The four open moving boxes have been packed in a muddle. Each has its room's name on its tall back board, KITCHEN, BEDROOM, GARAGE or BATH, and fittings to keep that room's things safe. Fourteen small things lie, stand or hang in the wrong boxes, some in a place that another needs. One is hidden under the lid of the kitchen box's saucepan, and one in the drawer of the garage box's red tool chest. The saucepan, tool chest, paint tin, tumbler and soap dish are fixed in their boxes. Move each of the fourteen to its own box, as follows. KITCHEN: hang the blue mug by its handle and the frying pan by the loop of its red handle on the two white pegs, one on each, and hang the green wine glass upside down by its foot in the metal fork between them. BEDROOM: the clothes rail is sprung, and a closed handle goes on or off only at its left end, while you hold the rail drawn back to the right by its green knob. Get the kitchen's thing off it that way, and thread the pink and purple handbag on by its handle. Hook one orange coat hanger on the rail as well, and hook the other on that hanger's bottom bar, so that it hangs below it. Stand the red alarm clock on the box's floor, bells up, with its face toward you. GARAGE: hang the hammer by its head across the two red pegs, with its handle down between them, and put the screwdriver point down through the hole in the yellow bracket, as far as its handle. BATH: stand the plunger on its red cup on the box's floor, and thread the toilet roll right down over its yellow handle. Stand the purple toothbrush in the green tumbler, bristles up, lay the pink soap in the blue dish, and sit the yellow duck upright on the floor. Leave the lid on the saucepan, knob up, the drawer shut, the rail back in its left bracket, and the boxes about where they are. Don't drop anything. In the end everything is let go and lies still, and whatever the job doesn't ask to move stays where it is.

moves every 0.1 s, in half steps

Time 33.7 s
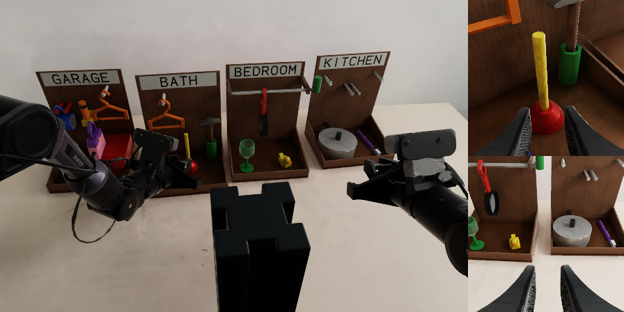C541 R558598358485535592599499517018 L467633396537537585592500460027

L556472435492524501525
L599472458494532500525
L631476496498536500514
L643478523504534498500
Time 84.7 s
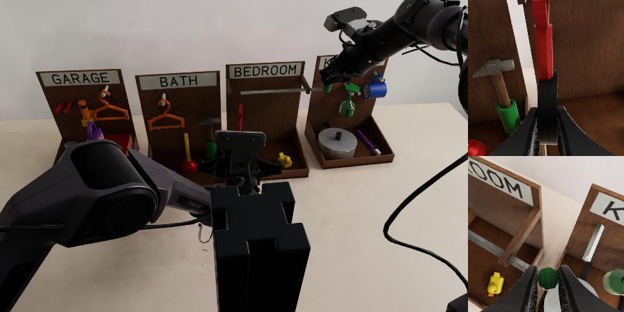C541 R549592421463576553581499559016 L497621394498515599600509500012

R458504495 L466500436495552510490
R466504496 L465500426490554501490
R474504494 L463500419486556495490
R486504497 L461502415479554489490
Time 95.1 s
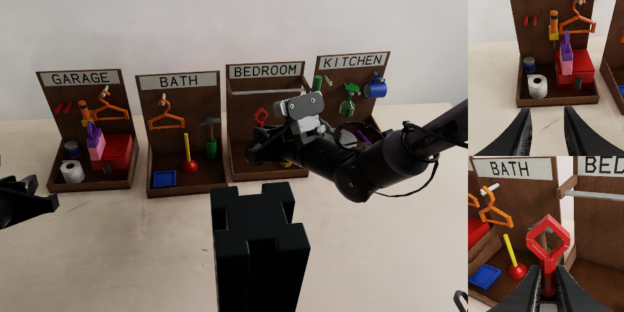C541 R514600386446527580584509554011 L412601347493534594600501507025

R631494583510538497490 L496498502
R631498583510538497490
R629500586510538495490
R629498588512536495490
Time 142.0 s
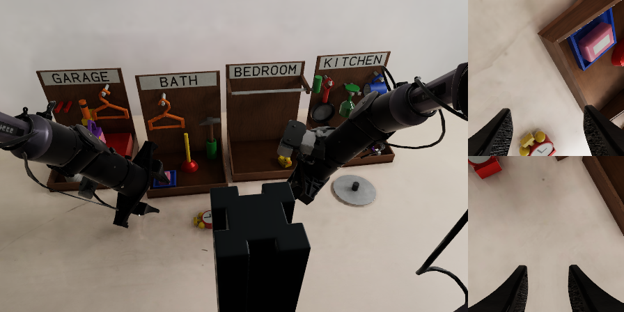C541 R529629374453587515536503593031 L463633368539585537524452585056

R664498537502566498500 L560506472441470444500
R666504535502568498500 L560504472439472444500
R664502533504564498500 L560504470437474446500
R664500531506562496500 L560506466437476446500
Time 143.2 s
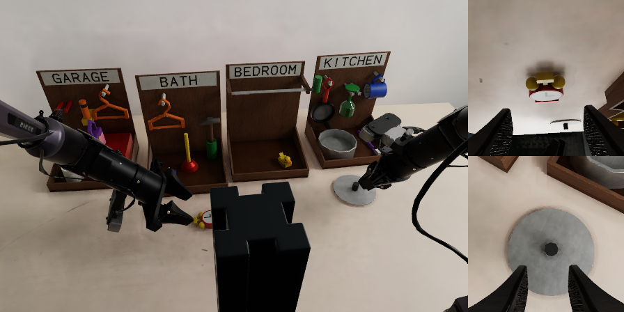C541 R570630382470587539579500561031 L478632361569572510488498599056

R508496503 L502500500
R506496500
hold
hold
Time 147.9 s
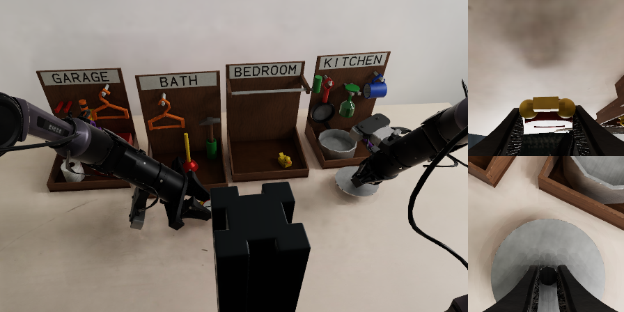C541 R567634388471586541580498559014 L488633364569572508493495600039

L529500518529546522490
L535494522534554528490
L535492524538556532490
L534494526540554537490
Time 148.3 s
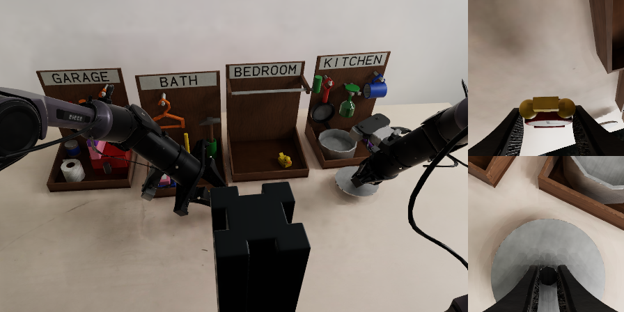C541 R567634388471586541580498559014 L493630368560580505524475594039

L534496528542554539490
L534496530543552541490
L534494534545548541490
L534494538545546543490
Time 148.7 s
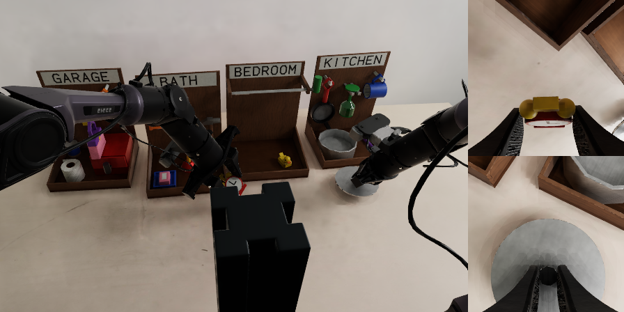C541 R567634388471586541580498559014 L498628374544589511557463573039

L534492540547544543490
L533492544549540545490
L535492546551538545490
L537494554553534547490
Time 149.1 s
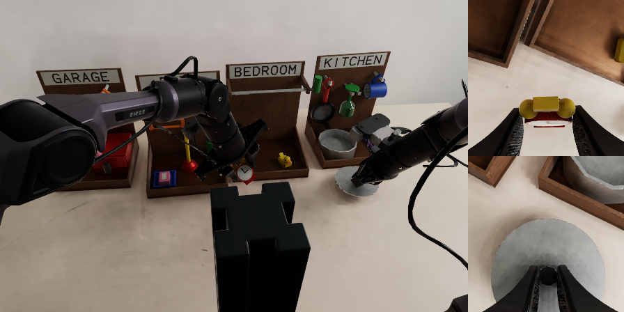C541 R567634388471586541580498559014 L503626380526592528580463547039

L534496558553532547490
L526508564553530551490
L520516565553526553490
L510528567553524555490
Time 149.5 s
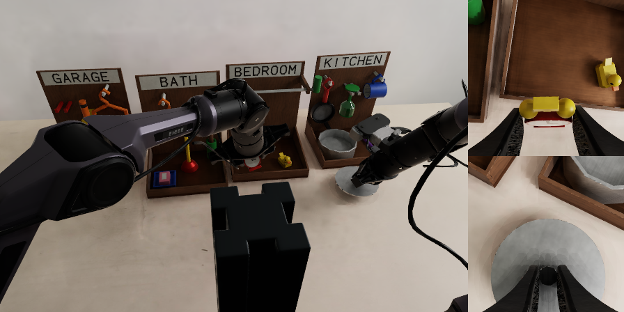C541 R567634388471586541580498559014 L506627391507586551595478523039

L502534564550522557490
L503520552541518545490
L503502542534514534490
L506494524521508517490
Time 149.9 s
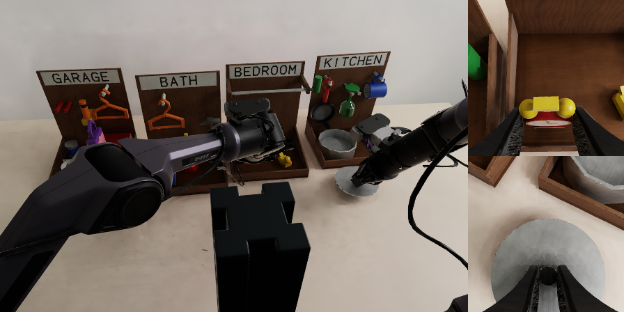C541 R567634388471586541580498559014 L505630400493573568599498512039

L507494512511506509490
L510500503504504502490
L510506501
L508508499
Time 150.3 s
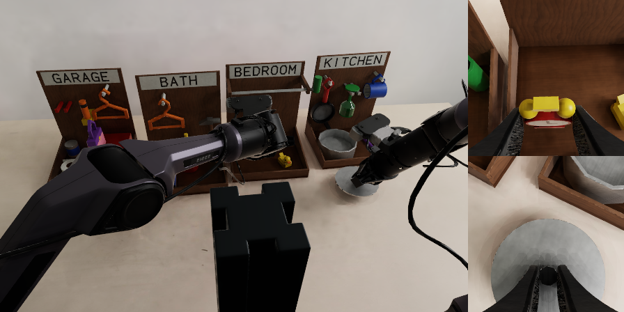C541 R567634388471586541580498559014 L505628401493571570599499511039

L508510499
L508510499
L504508498
L504504498
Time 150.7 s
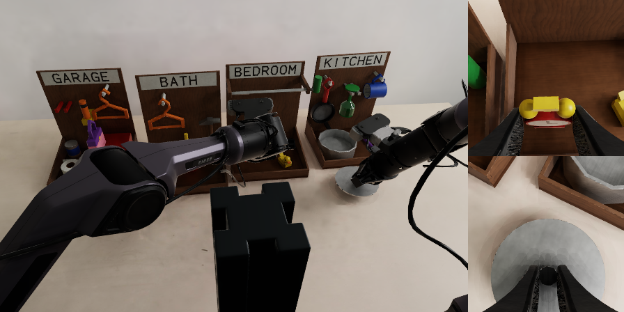C541 R567634388471586541580498559014 L506630400492571570599500511039

hold
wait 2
L504512500
L504522498500502500490
L504530496
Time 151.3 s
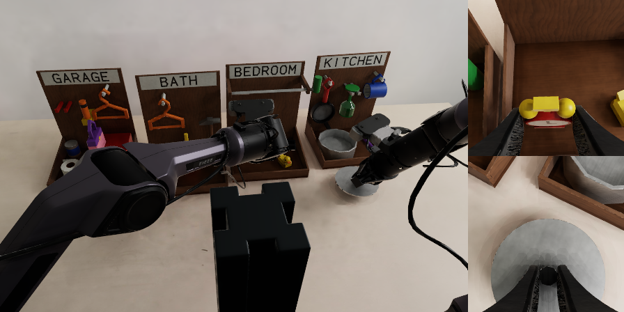C541 R567634388471586541580498559014 L506631401493570571600501510039

L502532496498502500490
L502528498
L500524500
L498522502
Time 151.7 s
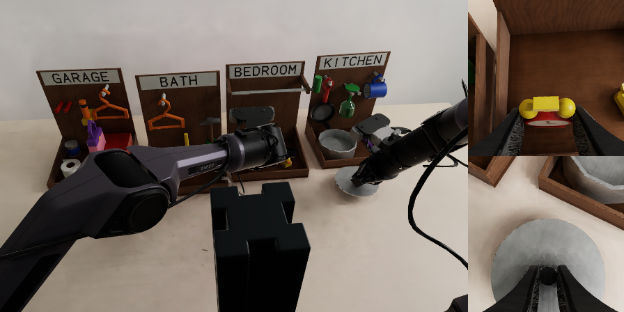C541 R567634388471586541580498560014 L506634400493571570600501508039

L498518502
L496516502500496500490
L494516504
L494512504
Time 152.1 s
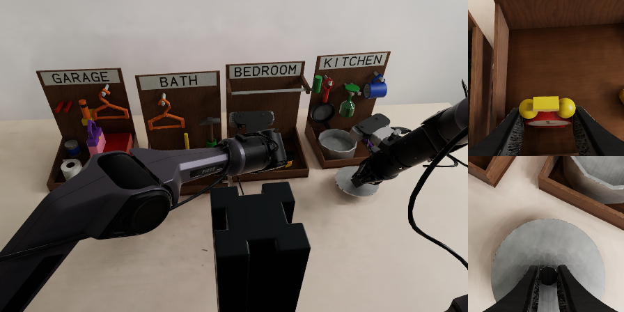C541 R567634388471586541580498560014 L506637400493571570600501509039

L496506502
L496500502
hold
L496502502
hold
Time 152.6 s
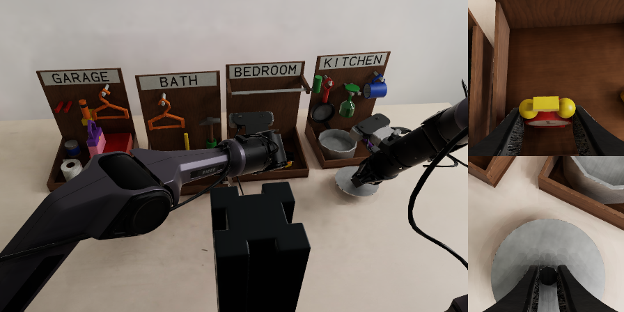C541 R567634388471586541580498560014 L506637400493571570600501510039

hold
hold
hold
hold
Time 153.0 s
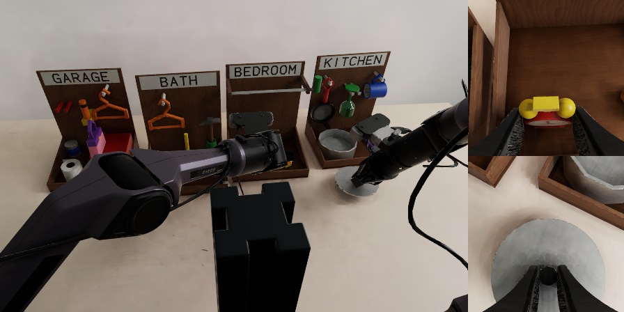C541 R567634388471586541580498560014 L506637400493571570600501510039

R497488508500504500490 L498500502500500500518
R497478516500508500490 L500500500500500500518
R496456534500516500490 L500500500500500500513
R493442548502522500490
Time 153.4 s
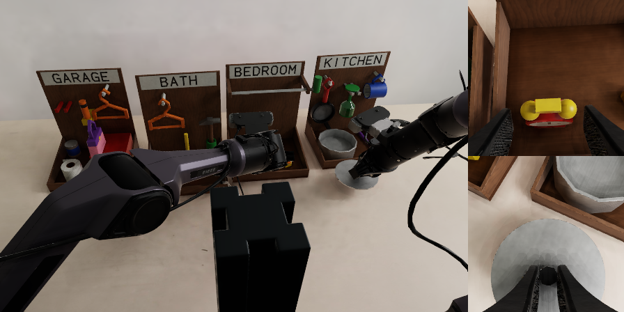C541 R567630391474586543584498555014 L506637400492571570600501510056

R490452561498530502490 L498484496502498500500
R490470569494532502490 L499466492
R491490580494536504490 L502454474500498498500
R493508584492538503490 L509444456500500496500
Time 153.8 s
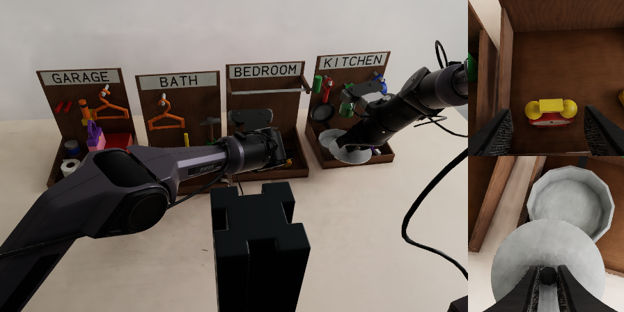C541 R565623403481587545592499540014 L506634399493570571600500510056

R494518588494542502490 L481444453492504495500
R494522590496542502490 L449448459484508497500
R495512574500536502490 L408458470478518493482
R498500558504528502490 L377468484475526486482
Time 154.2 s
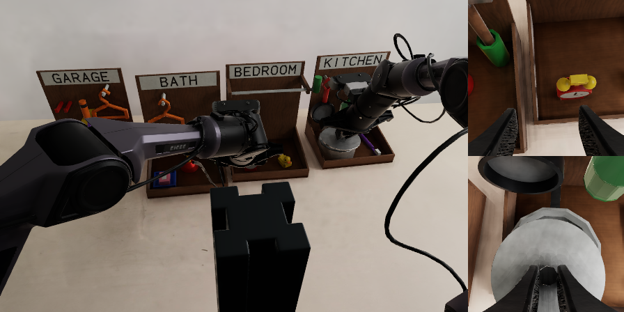C541 R563626417490588547598501520014 L496626392498577564600499504044

R500498532504516500490 L360474489481524479491
R503500516502508500490 L358474491490522475500
R504504506 L362472489504516474500
R502506506 L366470491514512475500
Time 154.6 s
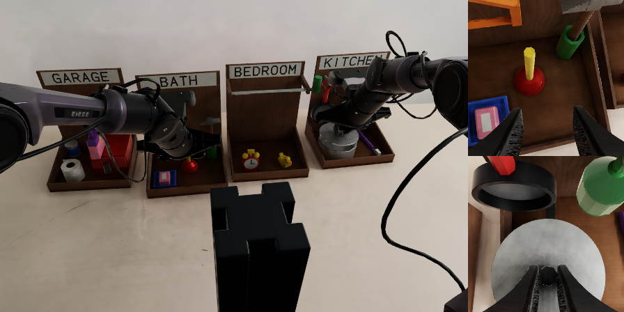C541 R563625419492587548599501515014 L469623390513580558599487496039

R502506506 L366468493525502480500
R502506506 L362464497535496488500
R502504504 L358462499542486499500
L356462499546482507500
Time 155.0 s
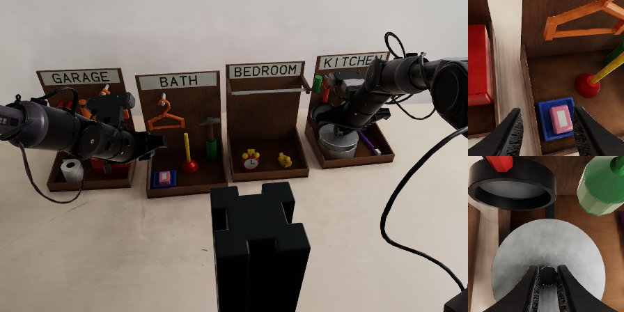C541 R563626419492588547599501515014 L445620388516569570598481496039

R502498504 L352468499545476521500
R502498504 L346474498542470533500
L380478498532474532500
L414478499524482528500
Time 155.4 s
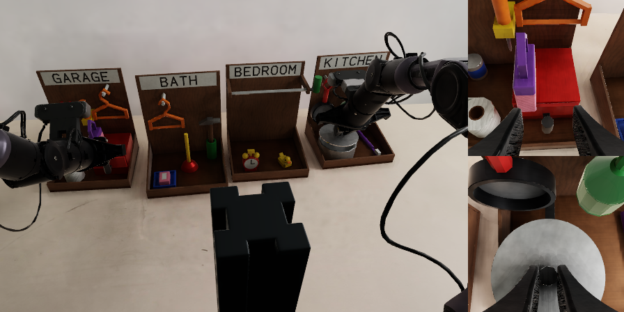C541 R563626419492588547599501515014 L423618387497555583600496506039

L456480501515490517500
L480482503509496509500
L492486501506498502500
L494490502
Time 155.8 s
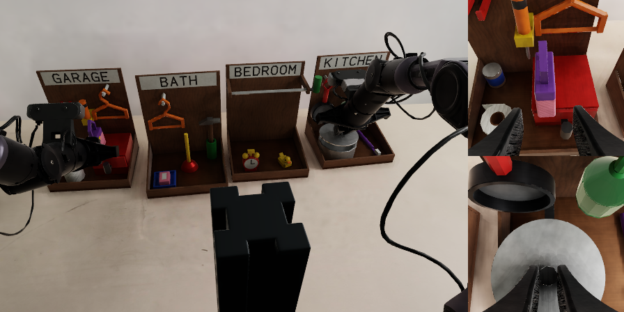C541 R563626420492587548599501515014 L420617387493552585600501508039

L496490502
L496490502
L498492502
L498494500
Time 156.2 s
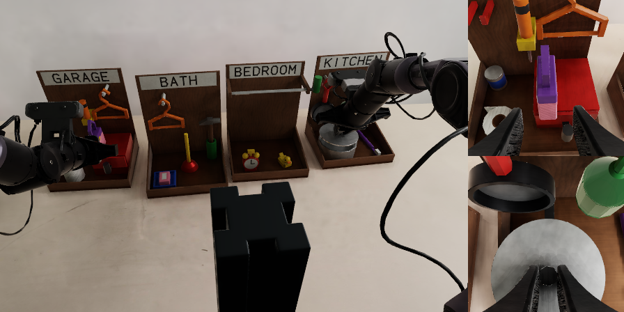C541 R563626420492587548599501515014 L420616388493550586600501508039

hold
hold
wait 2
R502508502504500500490 L500510524
R504516502506500498490 L499518548502502500500
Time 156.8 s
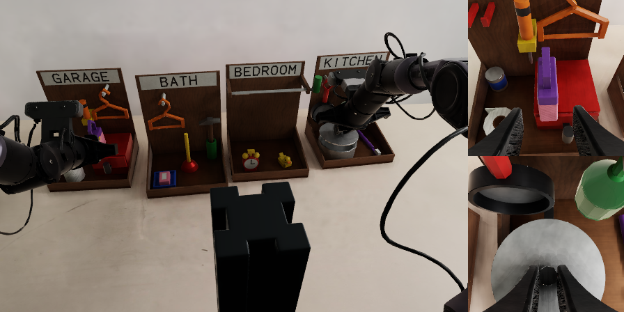C541 R563625420492587550599500515014 L420616389492550586600501509039

R502516500 L499516546
R502522494498500500490 L499520546
R501524492 L501522546
R501522492 L501522542
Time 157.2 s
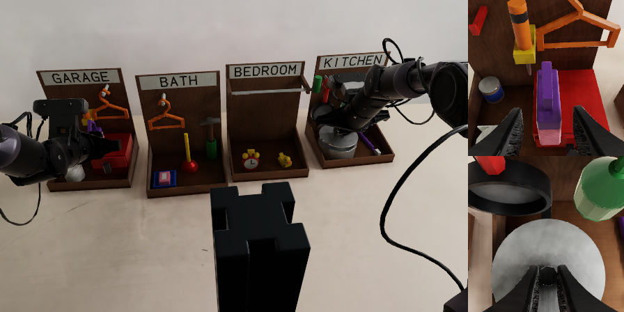C541 R564628421493586551599499515014 L419619396493549587600501508039

R501516492 L500520532
R501512492 L498518524
R499510492 L499512516
R498508494 L499506508
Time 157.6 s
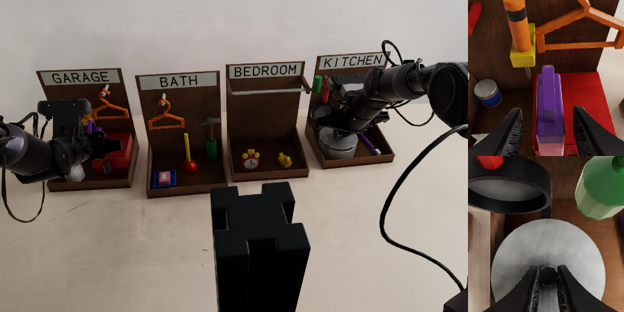C541 R564628421493586550599499515014 L419621398493550586600501508039

R498508494 L502504506
R500508494 L502504506
R500506494 L502504506500502500471
R500504496 L502504506500502500471
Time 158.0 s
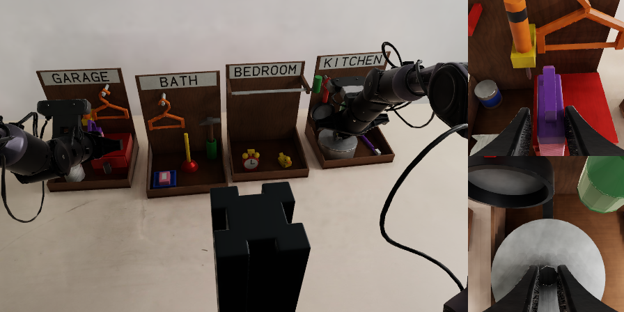C541 R563629420493587549599500515014 L419621399493549587600501508023

L502504504500500500484
L502504504500500500491
L502504504500500500491
L502504502498500500491
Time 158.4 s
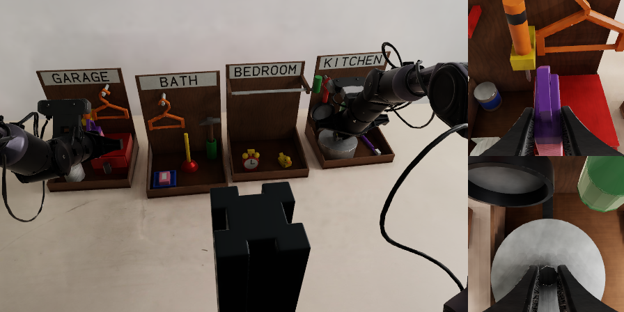C541 R563630420493587549599500515014 L418621399493549587600501508020

hold
L500504498
L500504498
L500504498
L500496496
L500488496
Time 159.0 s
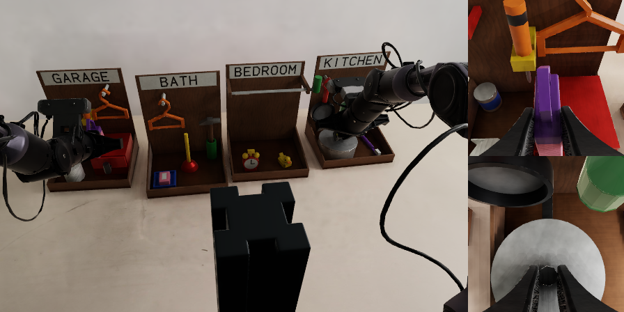C541 R563630420493587549599500515014 L418621400493549587600500508020

L500484494
L500482494
L500476498
L500472500
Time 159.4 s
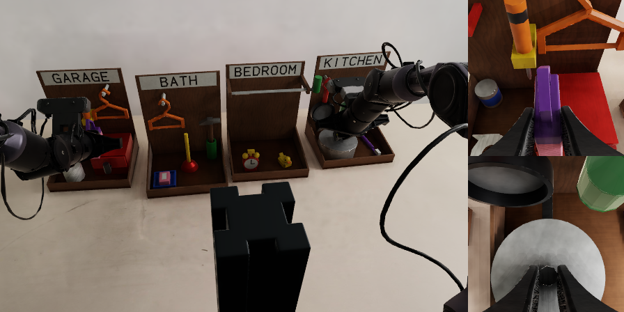C541 R563630420493587549599500515014 L418621399493551585600500508020

L500470502
L502470504506500500490
L502474504506500500490
L500478504506502500490
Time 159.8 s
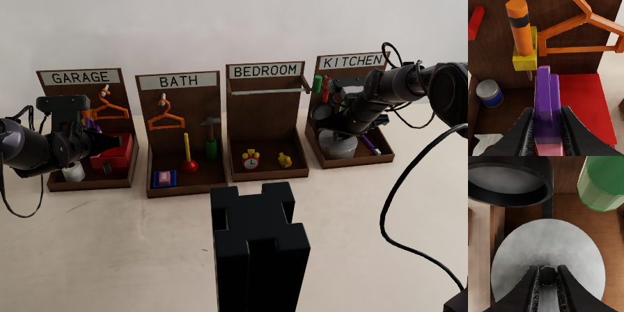C541 R563630420493587549599500515014 L418620399493552585600500509020

L500476504506502500490
L500478504506500500490
L502478504
L502482504
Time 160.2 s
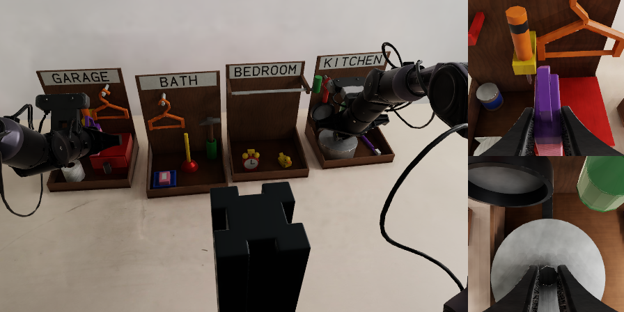C541 R563630420493587549599500515014 L419618399493551586600500508020

L500486502
L498492502
L498496500
hold
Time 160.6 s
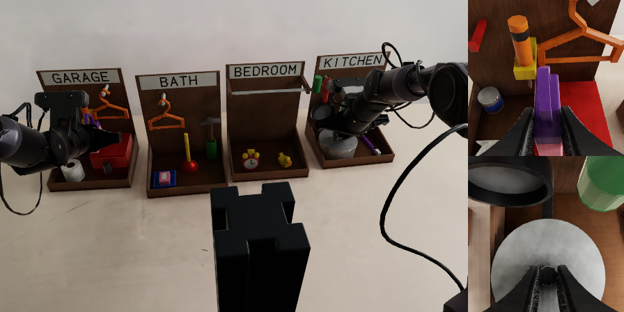C541 R563630420493587549599500515014 L419617399493550586600500508020

hold
R500498502500500500517 L504504474494502496490
R500500500500500500517 L509510446487504491490
R500500500500500500513 L541498418477512483490
L570488402471520478490
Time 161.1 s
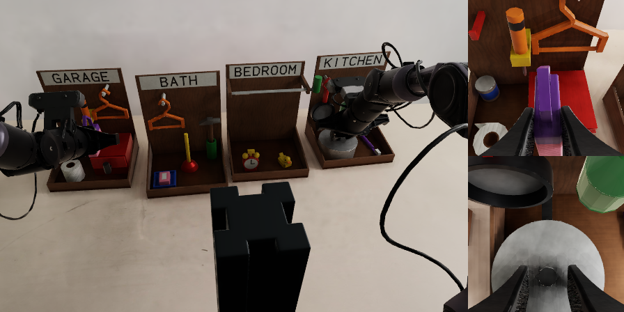C541 R564629420493586550599500515029 L422614392499554584600495505020

R501486492 L601486420467524482490
R501472486 L626490442467528488490
R502452472 L636508473464526496490
R502466474 L597512488474516500490
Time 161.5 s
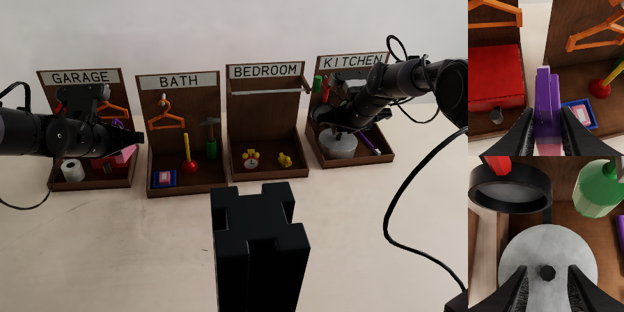C541 R564624419492585552599500515029 L442610384515565574599487491020

R502464464494500500500 L596520502476510506490
R494436468496492500500 L608524511477506517490
R484400469500484500500 L629518520481506521490
R463372478506466502500 L635508527490498525490
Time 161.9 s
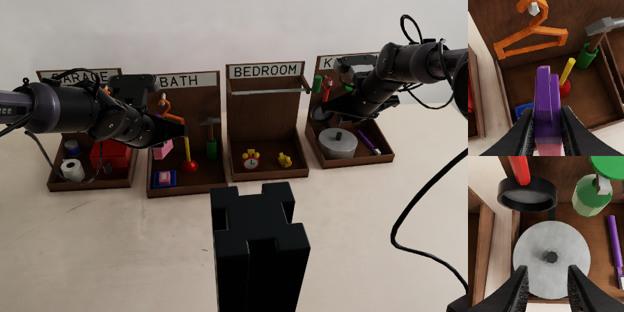C541 R562612415490585552598500520029 L462610388515572567599492486020

R445356484512454505500 L632506530498492526490
R435362484514444505500 L630504534510482525490
R429372483514440505500 L626504536521474523490
R443406486512450505500 L624500538533468516490
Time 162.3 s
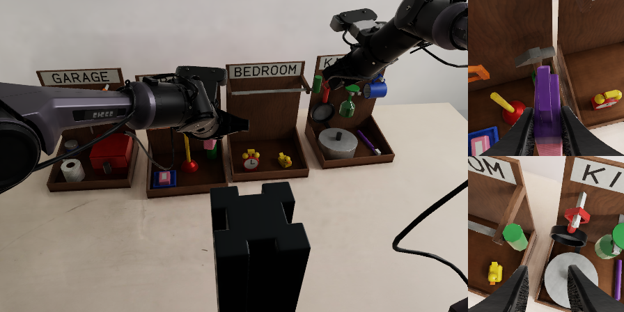C541 R553589415472579555589499546029 L486609394503568573600503492020

R457436487510460503500 L620494538543464511490
R475470490506476502500 L584486531540466503490
R487488491502488500500 L548480525534468498490
R492496494498494500500 L513486517520478499490
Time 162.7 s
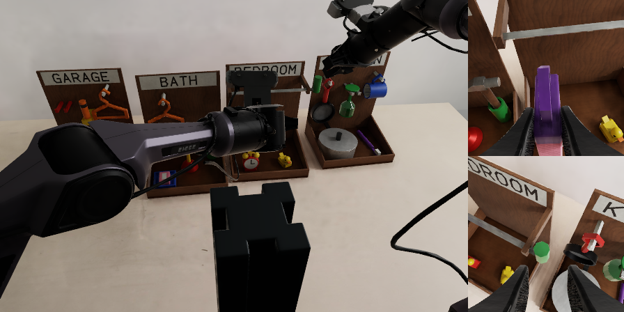C541 R549583415465576554582498557029 L504607399493552585600503506020

R494498494 L491494511512484503490
R494498494 L486502505506490504490
R496500494 L484506503502492506490
R496500494 L486508503502494506490
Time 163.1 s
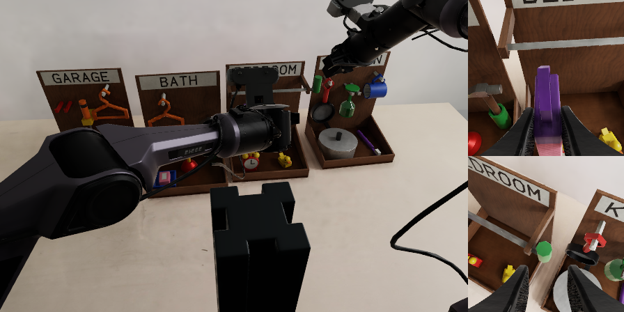C541 R549583414464577553582499558029 L504606400491550586600502510020

R498500496 L486508503502494506490
L488508503502496506490
L492506501
L496502500
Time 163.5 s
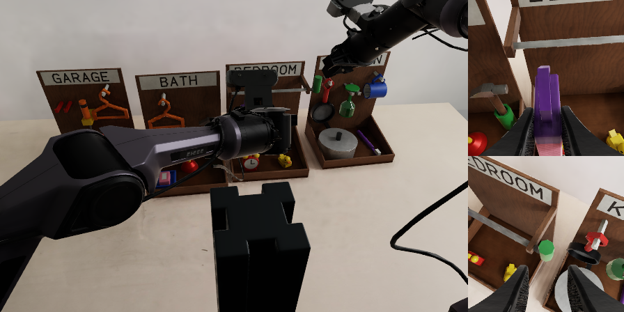C541 R549583414464577553581499558029 L503606400488549586599504512020

L498502500
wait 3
R487524515
R476546531
R469560540
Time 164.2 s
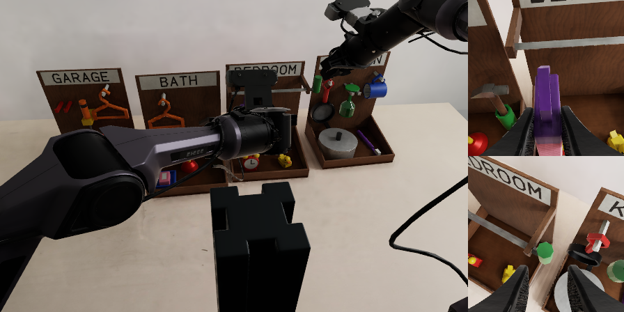C541 R548586416464577552581499558029 L503606400488549587599504512020

R467562544
R478542533
R486524523
R495506514
